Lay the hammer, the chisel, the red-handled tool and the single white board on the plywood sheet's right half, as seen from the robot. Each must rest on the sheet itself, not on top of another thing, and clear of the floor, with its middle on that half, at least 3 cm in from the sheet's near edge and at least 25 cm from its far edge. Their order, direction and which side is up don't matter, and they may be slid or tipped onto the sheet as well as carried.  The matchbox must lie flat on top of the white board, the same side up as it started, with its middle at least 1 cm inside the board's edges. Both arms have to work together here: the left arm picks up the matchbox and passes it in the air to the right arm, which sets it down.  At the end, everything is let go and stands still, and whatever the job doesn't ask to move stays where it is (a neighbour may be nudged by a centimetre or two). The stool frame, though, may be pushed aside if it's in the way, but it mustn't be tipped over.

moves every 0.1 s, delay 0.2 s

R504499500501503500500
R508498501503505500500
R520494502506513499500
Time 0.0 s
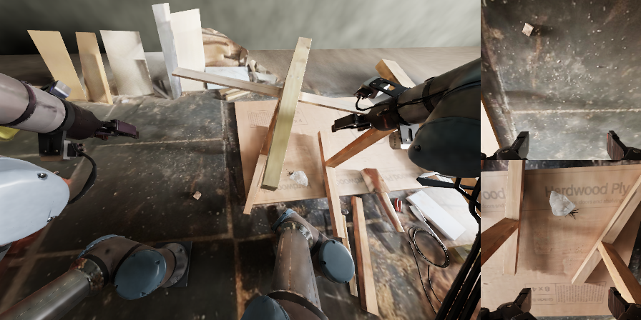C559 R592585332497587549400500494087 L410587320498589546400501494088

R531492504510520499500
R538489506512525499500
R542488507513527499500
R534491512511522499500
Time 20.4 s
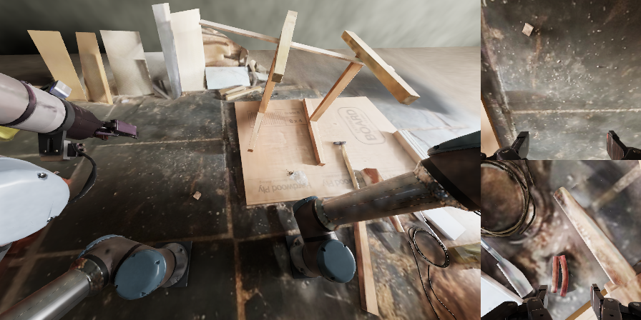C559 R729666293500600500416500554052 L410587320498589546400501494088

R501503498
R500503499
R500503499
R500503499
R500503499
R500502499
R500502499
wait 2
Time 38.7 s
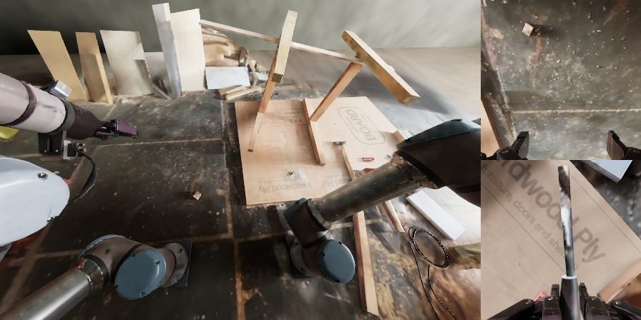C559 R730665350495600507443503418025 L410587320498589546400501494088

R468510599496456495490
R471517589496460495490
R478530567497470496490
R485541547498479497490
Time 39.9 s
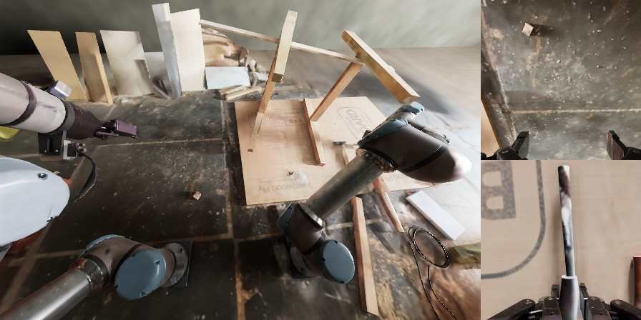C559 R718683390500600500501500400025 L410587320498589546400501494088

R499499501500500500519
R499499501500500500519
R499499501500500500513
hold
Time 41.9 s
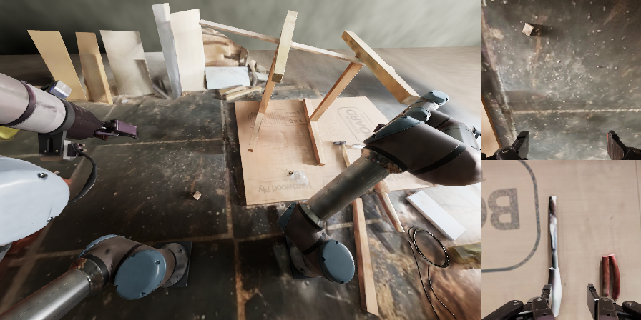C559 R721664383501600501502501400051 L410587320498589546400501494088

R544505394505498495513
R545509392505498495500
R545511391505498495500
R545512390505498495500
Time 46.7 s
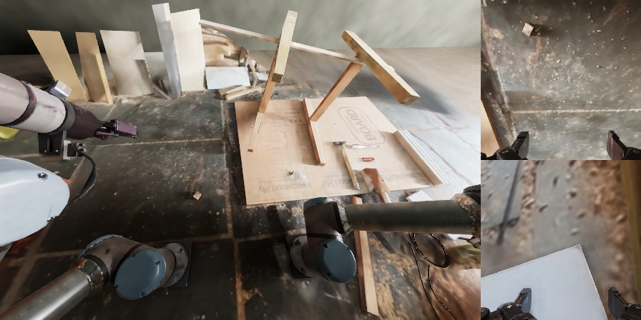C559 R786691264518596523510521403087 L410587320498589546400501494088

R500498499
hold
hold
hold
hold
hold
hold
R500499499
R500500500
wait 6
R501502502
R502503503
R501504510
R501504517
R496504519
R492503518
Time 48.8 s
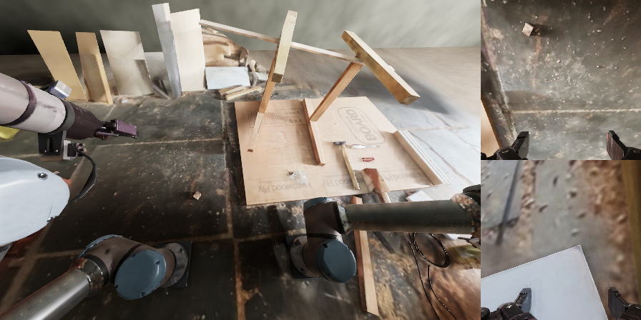C559 R786691264518596523510521403087 L410587320498589546400501494088

R487502513
R481502508
R479499505
R477499503
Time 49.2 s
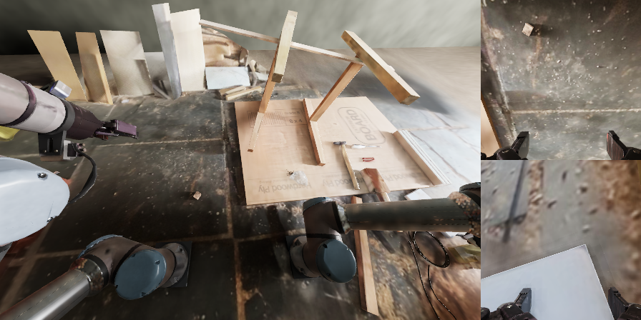C559 R785693268518596523510521403087 L410587320498589546400501494088

R476499503
R476499503
R476499504
R476499504
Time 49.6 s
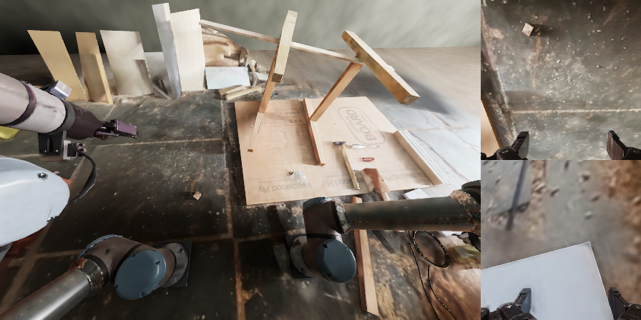C559 R779693268518596522510521403087 L410587320498589546400501494088

R477499504
R478499505
R479499505
R480499505
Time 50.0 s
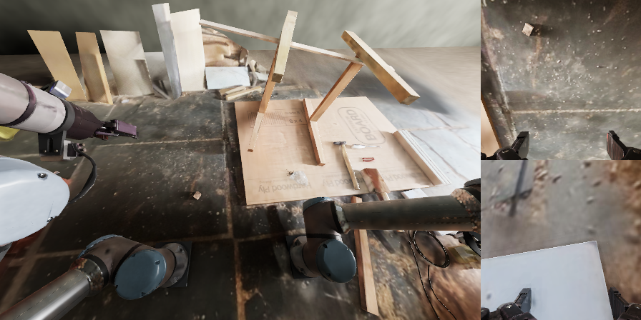C559 R774693269518596522510521403087 L410587320498589546400501494088

R482499505
R483499505
R488499505
R491499504
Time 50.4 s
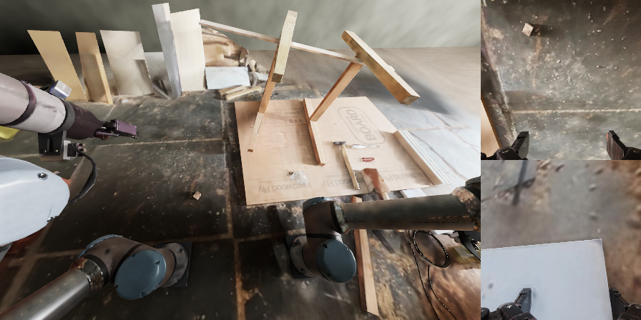C559 R769693269518596522510521403087 L410587320498589546400501494088

R495499503
R497499504
R498499504
R498499504
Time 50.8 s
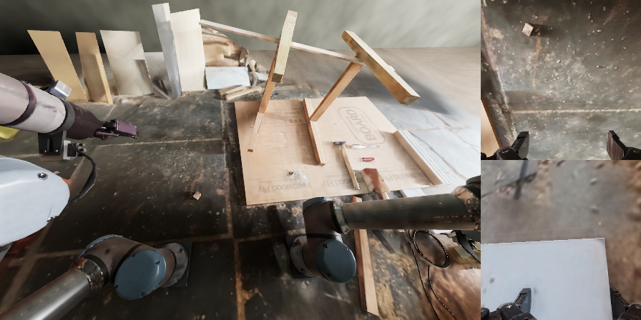C559 R767693269518596522510521403087 L410587320498589546400501494088

R498499504
R498499504
R498499504
R498499504
R498499504
R498499504
R499499504
R499495504499500500500
R499491504
R499485504497500500500
R500480504496499499500
R500477504495499499500
R500475505495499499500
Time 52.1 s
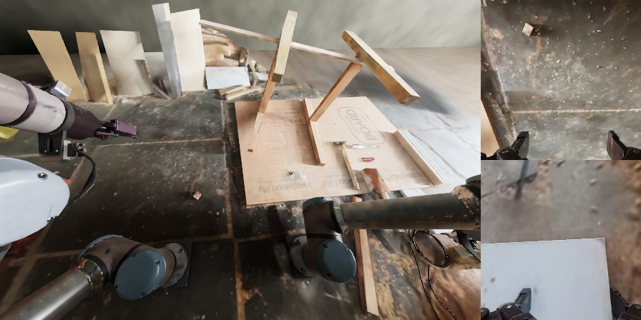C559 R767691269518596521510519402087 L410587320498589546400501494088

R499474506495500499500
R499474506495500499500
R499474507495500499500
R499474508495500499500
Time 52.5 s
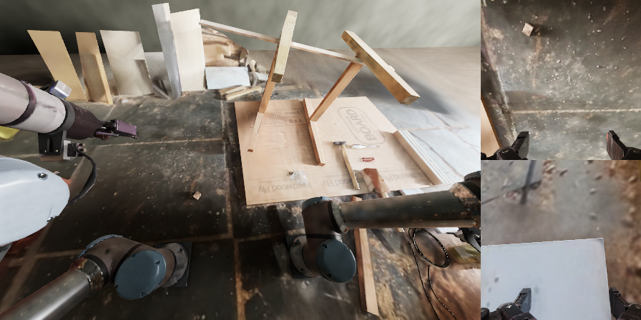C559 R767686269519597517510515402087 L410587320498589546400501494088

R499474509495500500500
R499474509495500500500
R499474510495500500500
R499475511495500499500
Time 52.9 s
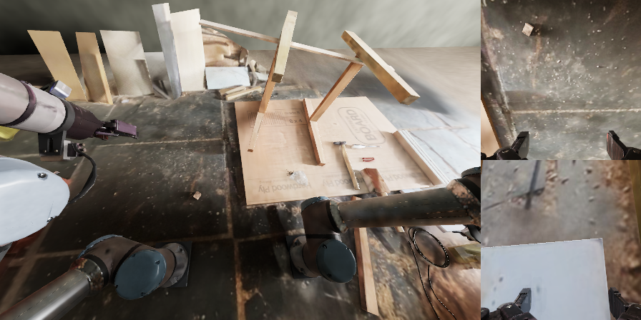C559 R767680270520597512510510401087 L410587320498589546400501494088

R499475512495500499500
R499475513495499499500
R499476514495499499500
R498476514495499499500
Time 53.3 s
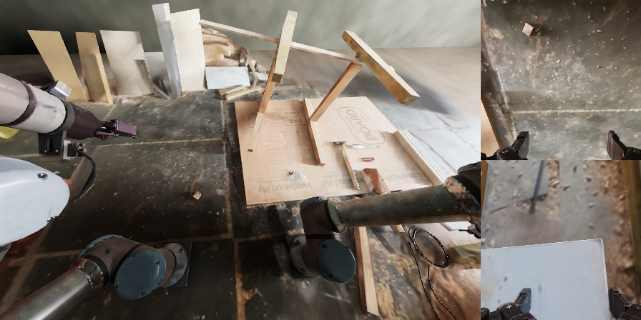C559 R767674272520598507510506401087 L410587320498589546400501494088

R498476515495499499500
R498477516495500500500
R498477516495500500500
R498478517495500500500
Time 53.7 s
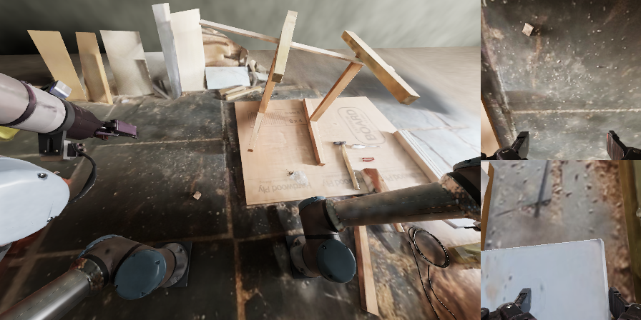C559 R767669274521598503510501401087 L410587320498589546400501494088

R498480517495500499500
R498481517496500499500
R498486514
R498491511
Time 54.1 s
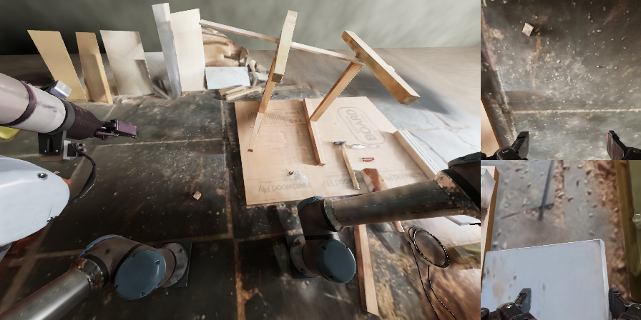C559 R767664277521598498510496401087 L410587320498589546400501494088

R498495508
R498498506
R498499505
R498500505
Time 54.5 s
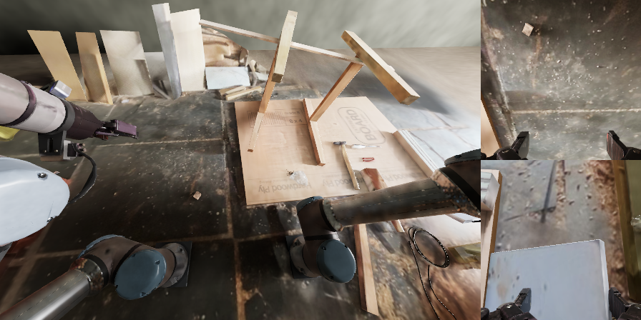C559 R766661278522598496510494401087 L410587320498589546400501494088

R498500505
R498500505
R498500505
R498500505
R498500504
R498500504
R498500504
R498500504
R498500504
R498497507500499500500
R498494510499499500500
R497490514497499499500
R497487518496499499500
R497485520496500498500
R497484521496500498500
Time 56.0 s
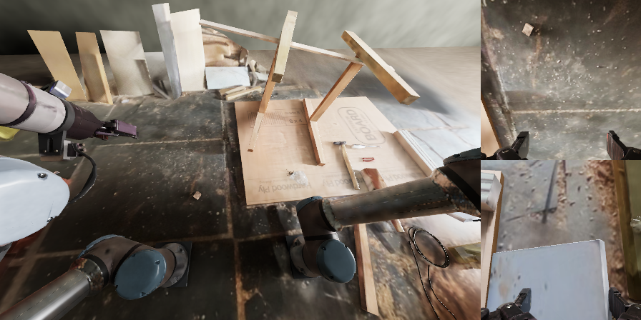C559 R766659279522597495510492401087 L410587320498589546400501494088

R497484522496499498500
R496484523495499498500
R496485524495499498500
R496486524495499498500
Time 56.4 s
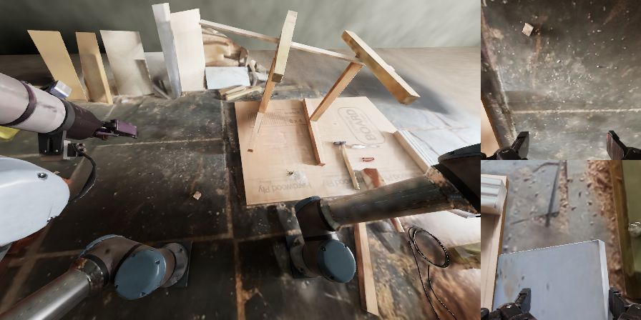C559 R766655283524597491510488401088 L410587320498589546400501494088

R496486525495499498500
R496487525495499498500
R496488526495499498500
R496489526496499499500
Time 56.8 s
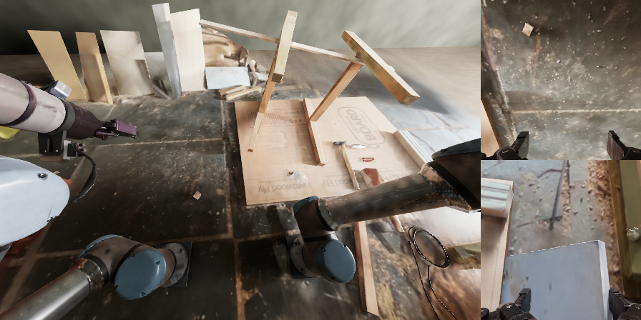C559 R766651288526596486510483402088 L410587320498589546400501494088

R496490525496500499500
R496492525495500499500
R496493525495500498500
R496493525495499498500
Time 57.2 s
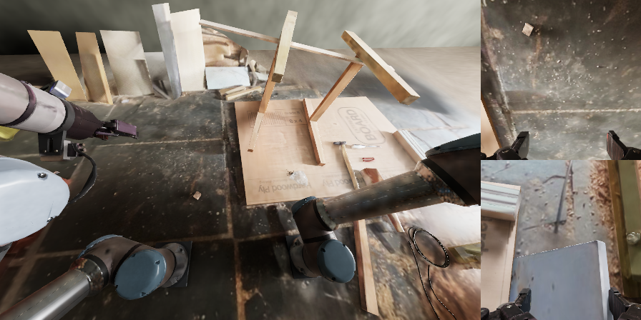C559 R765648293528594483510479403087 L410587320498589546400501494088

R496494526495499498500
R496495526495499498500
R496496526495499499500
R496496526495500499500
